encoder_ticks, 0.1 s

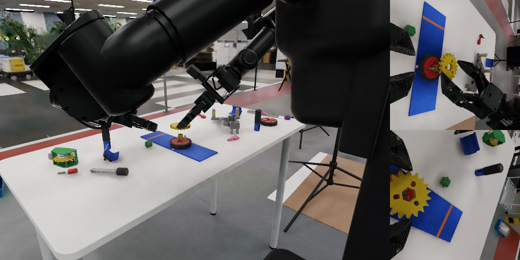R joints 92 -146 -57 -111 -103 0 -42, 465 10 81, 58 38 -72, 54 -84 -1, 78. L joints -31 57 -46 -90 34 5 -55, 448 151 114, 12 -85 -52, -99 -15 2, 29. Camera -232 644 403, 65 -68 -34, -72 -70 0
3096,386,1395,781,876,2047,1565,78,1690,2698,1527,1021,2437,2100,1417,29

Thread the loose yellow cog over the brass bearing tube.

3116,371,1400,790,890,2031,1546,36,1690,2698,1527,1021,2437,2100,1417,30
